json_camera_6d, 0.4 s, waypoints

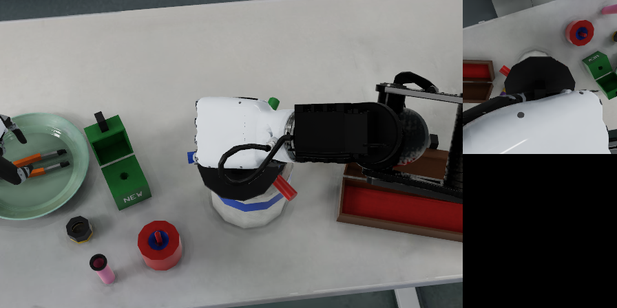R 10 5 744, 0 35 94, -99 -13 5, 13, tips -26 121 183, -32 161 205, -38 125 157, -59 130 148, -79 136 140. L -331 1 938, 47 21 86, -33 -86 39, 43, tips 9 110 196, 11 186 203, 23 127 151, 45 133 145, 66 138 140. Camera 888, 0 -47 -88
{"right": {"position": [0.010, 0.005, 0.744], "rotation": [-0.141, 0.926, -0.350, -0.990, -0.131, 0.054], "gripper": 0.013, "thumb": [-0.026, 0.121, 0.183], "index": [-0.032, 0.161, 0.205], "middle": [-0.038, 0.125, 0.157], "ring": [-0.059, 0.130, 0.148], "little": [-0.079, 0.136, 0.140]}, "left": {"position": [-0.331, 0.001, 0.938], "rotation": [-0.816, 0.470, 0.336, -0.331, -0.857, 0.395], "gripper": 0.043, "thumb": [0.009, 0.110, 0.196], "index": [0.011, 0.186, 0.203], "middle": [0.023, 0.127, 0.151], "ring": [0.045, 0.133, 0.145], "little": [0.066, 0.138, 0.140]}}

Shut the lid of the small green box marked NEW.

{"right": {"position": [0.030, -0.035, 0.786], "rotation": [-0.393, 0.855, -0.338, -0.919, -0.352, 0.178], "gripper": 0.000, "thumb": [-0.026, 0.121, 0.183], "index": [-0.032, 0.161, 0.205], "middle": [-0.038, 0.125, 0.157], "ring": [-0.059, 0.130, 0.148], "little": [-0.079, 0.136, 0.140]}, "left": {"position": [-0.331, 0.001, 0.938], "rotation": [-0.817, 0.468, 0.336, -0.330, -0.858, 0.393], "gripper": 0.050, "thumb": [0.009, 0.110, 0.196], "index": [0.011, 0.186, 0.203], "middle": [0.023, 0.127, 0.151], "ring": [0.045, 0.133, 0.145], "little": [0.066, 0.138, 0.140]}}
